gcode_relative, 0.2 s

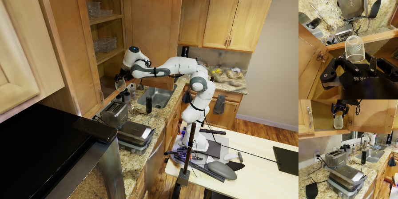R 614 70 617, 50 -18 -85, 32 95 -1, 72. Camera -59 1104 1226, 32 -78 -55, -93 -38 0

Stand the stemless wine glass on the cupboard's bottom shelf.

G91 G1 X30.5 Y-5.7 Z1.3 A0.1 B-0.4 C-0.1 S32.3
